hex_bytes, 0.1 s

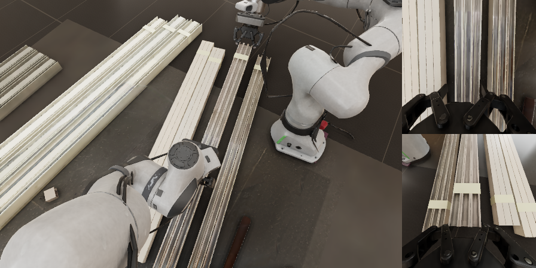R 212 813 889, -14 90 -42, -95 0 33, 64. L -25 824 245, 4 99 13, 94 0 -33, 88. Camera 886, 0 88 47, 100 0 0

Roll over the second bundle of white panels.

7D9805842800800800B9B800800800800800800015
